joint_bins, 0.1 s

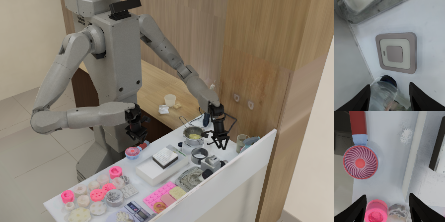R joints -20 -49 55 124 36 -49 82, 338 -105 168, -2 13 -99, 98 20 0, 53. L joints 20 33 -29 -87 -52 0 62, 649 231 129, 43 -17 -89, -83 32 -46, 47. Camera 1532 -945 1356, -62 54 -56, 66 75 0

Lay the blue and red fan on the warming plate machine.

134 132 134 128 133 126 121 182 128 130 130 122 130 129 132 137
